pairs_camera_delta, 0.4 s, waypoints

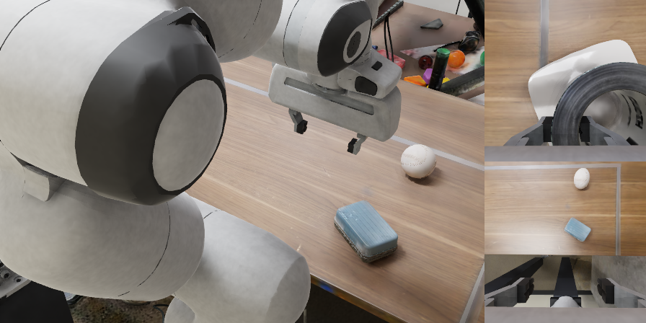R 131 -40 869, -1 78 63, 84 35 -42, 78. L -358 -219 1431, 0 77 64, 84 35 -42, 28. Camera 829, 0 -76 -64

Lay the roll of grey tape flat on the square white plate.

L: position x=+1 y=+8 z=+8 rotation rx=-0.3 ry=-0.2 rz=-0.1 grip=-28
